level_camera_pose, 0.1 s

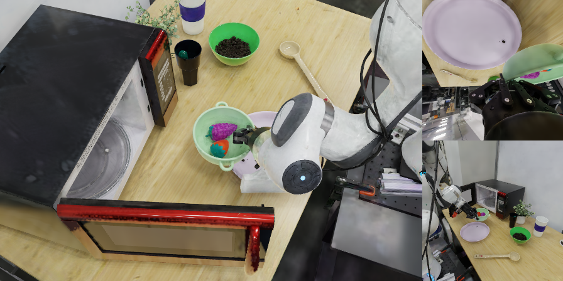R 102 860 574, -16 67 72, -99 -15 -8, 9. Camera 972, 0 84 54, 100 0 0
R525715394484567572401485492009

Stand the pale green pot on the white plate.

R540716393491569572401486502000
